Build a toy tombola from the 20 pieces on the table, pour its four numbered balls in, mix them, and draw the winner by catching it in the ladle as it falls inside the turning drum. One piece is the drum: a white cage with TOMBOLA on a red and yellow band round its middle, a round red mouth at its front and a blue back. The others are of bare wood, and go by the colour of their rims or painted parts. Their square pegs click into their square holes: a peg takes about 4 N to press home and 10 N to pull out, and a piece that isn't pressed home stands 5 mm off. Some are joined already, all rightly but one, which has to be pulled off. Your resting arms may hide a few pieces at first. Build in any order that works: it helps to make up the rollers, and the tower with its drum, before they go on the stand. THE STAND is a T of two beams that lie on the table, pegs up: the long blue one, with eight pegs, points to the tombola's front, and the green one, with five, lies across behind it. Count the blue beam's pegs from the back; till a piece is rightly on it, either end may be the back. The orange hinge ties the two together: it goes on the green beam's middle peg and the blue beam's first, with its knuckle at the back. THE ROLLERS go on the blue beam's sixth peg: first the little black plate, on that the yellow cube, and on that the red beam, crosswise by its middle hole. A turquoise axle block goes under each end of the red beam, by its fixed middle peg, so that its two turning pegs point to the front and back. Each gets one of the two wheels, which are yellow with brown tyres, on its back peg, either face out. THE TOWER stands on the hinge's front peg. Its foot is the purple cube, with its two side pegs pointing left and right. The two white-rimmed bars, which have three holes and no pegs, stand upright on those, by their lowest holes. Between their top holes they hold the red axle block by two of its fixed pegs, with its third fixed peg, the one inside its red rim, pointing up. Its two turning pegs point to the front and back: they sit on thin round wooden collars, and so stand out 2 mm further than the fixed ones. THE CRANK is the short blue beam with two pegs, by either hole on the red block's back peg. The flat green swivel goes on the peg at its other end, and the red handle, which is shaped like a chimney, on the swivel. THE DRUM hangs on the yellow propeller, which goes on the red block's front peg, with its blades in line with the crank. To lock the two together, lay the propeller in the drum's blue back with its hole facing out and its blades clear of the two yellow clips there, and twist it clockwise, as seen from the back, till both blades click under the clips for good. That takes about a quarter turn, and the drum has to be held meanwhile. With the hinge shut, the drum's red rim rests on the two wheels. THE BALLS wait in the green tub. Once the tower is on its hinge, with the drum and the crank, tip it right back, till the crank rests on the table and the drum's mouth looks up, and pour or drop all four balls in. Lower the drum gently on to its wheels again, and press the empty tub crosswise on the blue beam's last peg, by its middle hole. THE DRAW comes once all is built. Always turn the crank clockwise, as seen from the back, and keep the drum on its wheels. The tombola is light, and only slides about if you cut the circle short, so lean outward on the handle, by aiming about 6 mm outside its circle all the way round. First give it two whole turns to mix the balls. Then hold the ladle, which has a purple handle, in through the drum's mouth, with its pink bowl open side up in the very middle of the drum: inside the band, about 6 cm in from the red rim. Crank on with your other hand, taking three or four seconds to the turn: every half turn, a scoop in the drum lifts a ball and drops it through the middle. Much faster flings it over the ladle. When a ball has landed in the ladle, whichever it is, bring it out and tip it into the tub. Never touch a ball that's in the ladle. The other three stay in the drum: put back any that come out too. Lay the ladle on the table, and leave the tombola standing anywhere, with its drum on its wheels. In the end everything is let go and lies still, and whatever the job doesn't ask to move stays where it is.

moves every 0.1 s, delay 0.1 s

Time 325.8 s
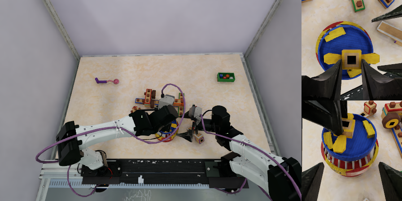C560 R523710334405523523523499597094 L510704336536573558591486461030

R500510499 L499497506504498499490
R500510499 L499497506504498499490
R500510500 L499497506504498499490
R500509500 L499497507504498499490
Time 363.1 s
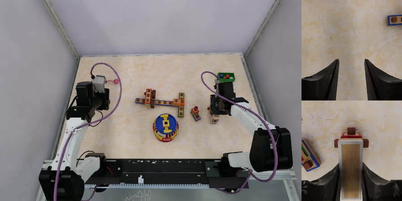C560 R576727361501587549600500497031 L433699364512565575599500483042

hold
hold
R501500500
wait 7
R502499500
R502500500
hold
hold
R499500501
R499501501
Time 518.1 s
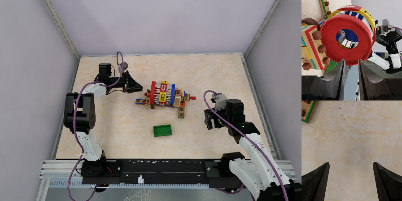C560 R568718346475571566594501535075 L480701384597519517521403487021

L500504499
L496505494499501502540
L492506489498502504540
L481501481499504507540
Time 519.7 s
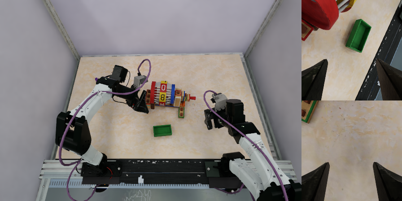C560 R568718346475571566594501535075 L485703353576565500544449426082

L500520475533524527500
L511521484533523524500
L521522491533521521500
L538527498527517515500
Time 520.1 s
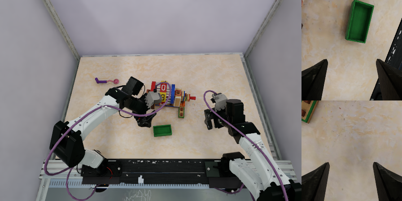C560 R568718346475571566594501535075 L490709340560580501527481406082

L551531502521512510500
L543535505513508507500
L531537503507504505500
L513525504504501504500
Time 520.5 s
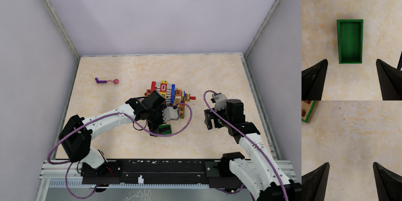C560 R568718346475571566594501535075 L504719335553585503509498400082

L502516504502499503500
L499509504502498503500
L498506504502498503500
L497506504502498503500
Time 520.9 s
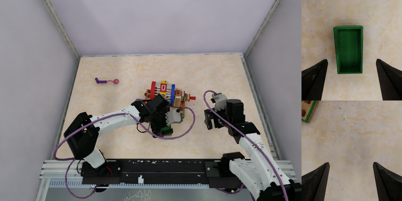C560 R568718346475571566594501535075 L506723335552586503508499400082

L497505504502498503500
L498505504502498503500
L497505504501498503500
L498504503501498502500
L498503502
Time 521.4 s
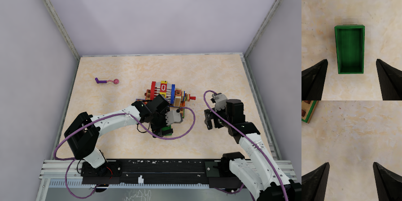C560 R568718346475571566594501535075 L505724336550586504509500400082

hold
hold
hold
hold
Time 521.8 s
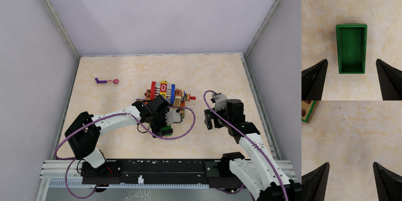C560 R568718346475571566594501535075 L505724336549587506510501400082

L505503502501500498500
L509507504502500497500
L511517504502500497500
L512526503
L507525500500500500500
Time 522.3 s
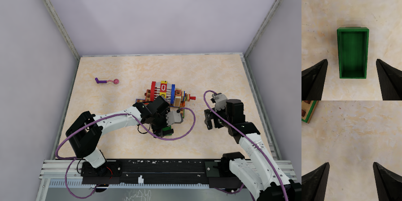C560 R568718346475571566594501535075 L507727337551586506510502401082

L504518499500500501500
L503507500500500500483
L502501500500500500483
L501501500500500500481
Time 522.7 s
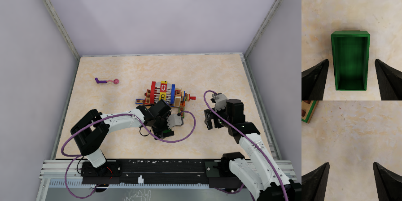C560 R568718346475571566594501535075 L507733336550587506510501401072

L500501500500500500493
L500501500500500500495
hold
hold
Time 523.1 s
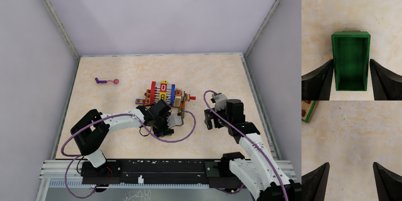C560 R568718346475571566594501535075 L507733336550587506510501401059

hold
L500501499500500500478
L500501499500500500478
L500501499500500500484
L500500499500501500486
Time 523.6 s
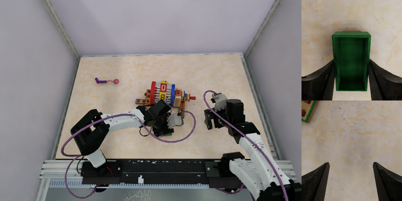C560 R568718346475571566594501535075 L507733336550587506510501401052

L500501499500501500486
L500501499500501500486
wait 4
L497499498499500501490
L495498496499500503490
L491489493497500505490
L487481490496500507490
L486460493494498508490
L486439498493496509490
L493418507495493505490
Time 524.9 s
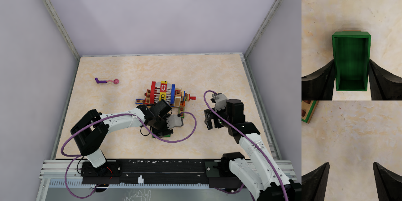C560 R568718346475571566594501535075 L505731334544590502509498400052

L495407511497491503490
L488408511496488503490
L480412511495485504490
L474421520494479504490
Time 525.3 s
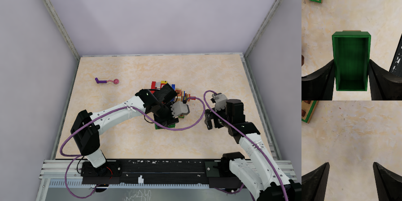C560 R568718346475571566594501535075 L509705338546589504514497401052

L472432527493474504490
L470448537492468503490
L469457543492465502490
L467466549492462500490
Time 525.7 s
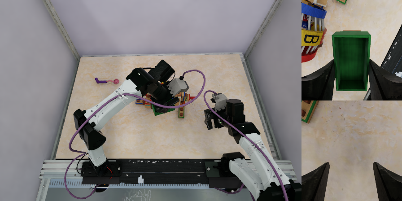C560 R568718346475571566594501535075 L507684349546588512536495407052

L466471552493461498490
L463478554494460496490
L461483555494460496490
L459489556495461495490
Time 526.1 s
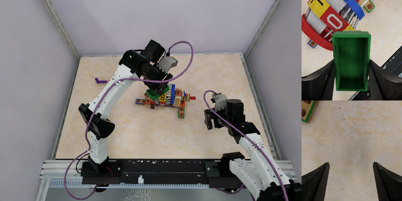C560 R568718346475571566594501535075 L500677367543587524566488426052

L458493558497461494490
L456503557497462494490
L456506559499463493490
L461516559501468493490
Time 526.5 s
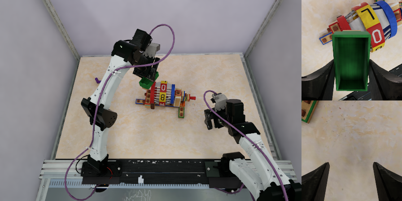C560 R568718346475571566594501535075 L489679384535587533587482454052

L465524559503472493490
L471541542501479496490
L476551527500485498490
L479554509500489499490
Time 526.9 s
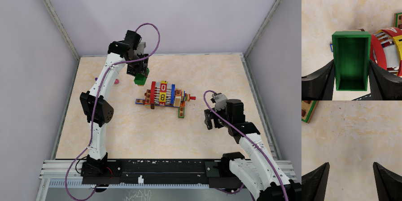C560 R568718346475571566594501535075 L479695397528589535595479479052

L479543499502491499490
L478531494505491498490
L478525494506492498490
L482517497506493499490
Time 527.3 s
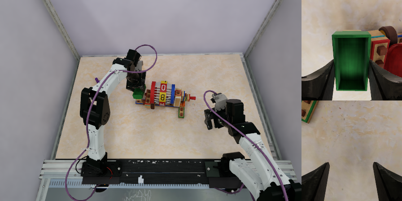C560 R568718346475571566594501535075 L473722389523594524597480487052

L486511501505495499490
L490499507505496499490
L490496503503496500490
L490495501500496500490
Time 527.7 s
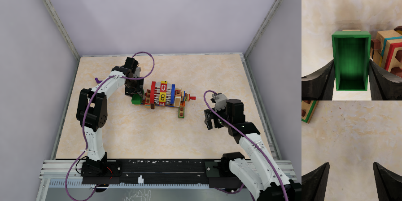C560 R568718346475571566594501535075 L472727388523594527597480488052

L490494499500497501490
L490495499499497501490
L490494499499497501490
L490495499499497501490
L490494499499497501490
L490494499499497501490
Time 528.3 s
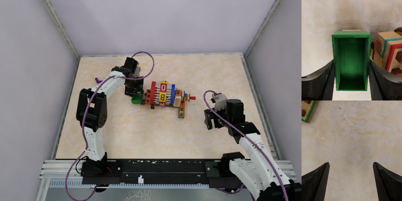C560 R568718346475571566594501535075 L471727388523594527597480489052

L492494499
L496494500
L499493501
L501493502
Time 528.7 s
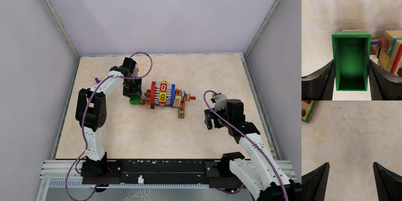C560 R568718346475571566594501535075 L469727387521595525598481491052

L502493502
L502494502
L502495503
L502497502
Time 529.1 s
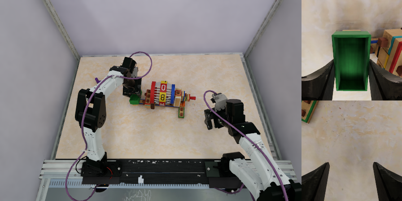C560 R568718346475571566594501535075 L468726387521594526598481492052

L502499502
L502499502
L502499502
L502499502
L502499502
L502499502
L502499502
L501499502
L501499502
L501499502
L502500502500500499490
L503502501500500498490
L503503500
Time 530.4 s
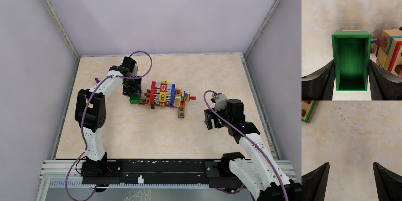C560 R568718346475571566594501535075 L469725387521594527598481491052

L504506499
L504507498
L503508497
L502509496
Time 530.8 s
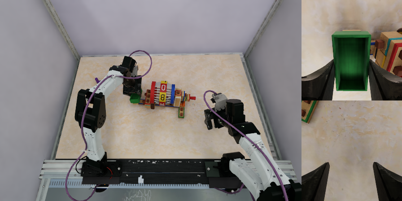C560 R568718346475571566594501535075 L469725389522593528598480492052

L502510495497500499490
L502511494497501499490
L501511494497501499490
L501511494497501499490
L501511493496501499490
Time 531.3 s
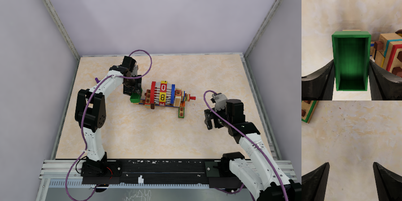C560 R568718346475571566594501535075 L469725389522593529598480492052

L501511492496501499490
L501511492496501499490
L501511492496501499490
L501510493496501500490
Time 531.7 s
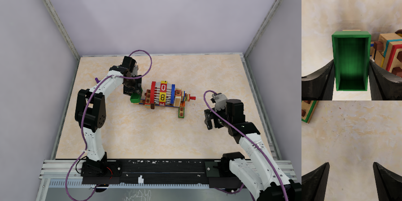C560 R568718346475571566594501535075 L470725389522593529597479492052

L501507496
L500505498
L499505498
L499505498
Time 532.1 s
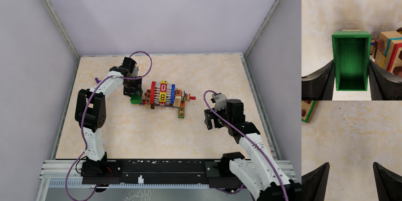C560 R568718346475571566594501535075 L470727388523593527597478492052

L500503499
L500502499
hold
hold
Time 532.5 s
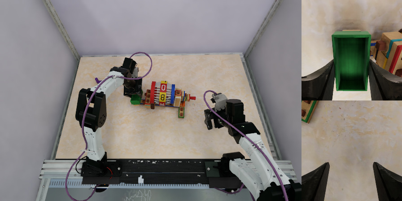C560 R568718346475571566594501535075 L470728388523594526597479492052

hold
L499500499
hold
L500501498
L501501497
L502501496
L502501495
L502502495
L502502494
L502503494
L502503494
L502503494
L502503494
L502503494
L502503494
L502503495
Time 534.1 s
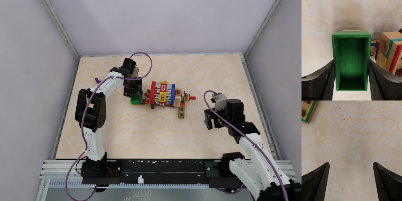C560 R568718346475571566594501535075 L470728387523593527597479492052

L502504495
L502504495
L502503495
L502503495
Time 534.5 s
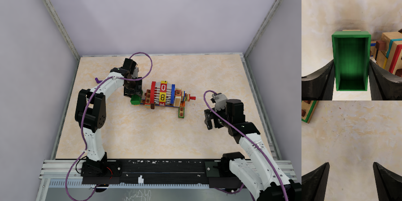C560 R568718346475571566594501535075 L470728387522593528598480492052

L502503495
L502503495
L502504495
L502504495
L502502494
L503502493
L503501493
L503501492
L503501492
L503502492
L503503493497500499490
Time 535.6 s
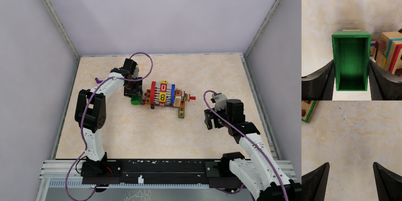C560 R568718346475571566594501535075 L470728387522593529598480492052

L502504493497500499490
L502504493497501499490
L502504493497501499490
L502504493497501499490
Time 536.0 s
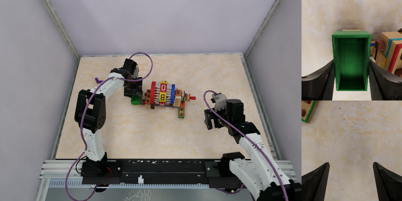C560 R568718346475571566594501535075 L470727387522593529598480492052

L502504493497501499490
L502504493497501499490
L502504493496501499490
L502504493496501499490
